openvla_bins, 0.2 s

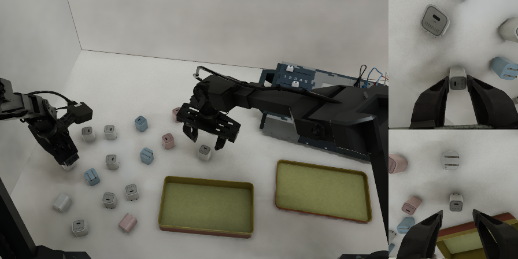R 30 34 886, 0 56 83, 90 36 -24, 52. L -338 76 900, 0 58 82, 72 57 -40, 29. Camera 820, 0 -57 -82

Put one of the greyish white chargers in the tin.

128 128 128 128 128 128 200 131 118 110 123 135 135 57
